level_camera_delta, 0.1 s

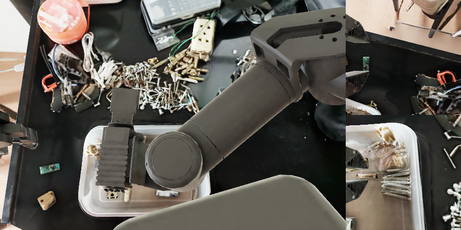R -104 755 65, -13 99 0, 99 13 -7, 19. L -308 689 110, 0 100 0, 98 0 22, 49. Camera 802, 0 97 24, 100 0 0

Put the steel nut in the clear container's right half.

R524468534501493499501 L500500500500500500501
